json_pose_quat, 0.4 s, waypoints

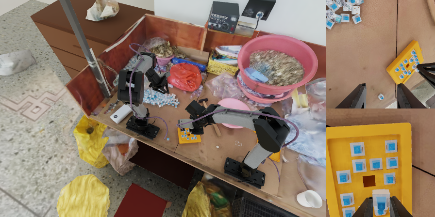R 89 30 64, 1 25 -97, 89 45 13, 14. L 202 245 168, 4 -61 -79, -2 -80 61, 25. Camera -353 0 928, 49 23 -84, 43 -90 0
{"right": {"position": [0.089, 0.030, 0.064], "rotation": [0.060, -0.514, -0.849, -0.110], "gripper": 0.014}, "left": {"position": [0.202, 0.245, 0.168], "rotation": [0.320, 0.947, -0.004, 0.021], "gripper": 0.025}}

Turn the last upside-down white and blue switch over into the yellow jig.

{"right": {"position": [0.084, 0.027, 0.050], "rotation": [0.019, -0.498, -0.864, -0.069], "gripper": 0.008}, "left": {"position": [0.192, 0.243, 0.176], "rotation": [0.327, 0.945, 0.000, 0.000], "gripper": 0.024}}
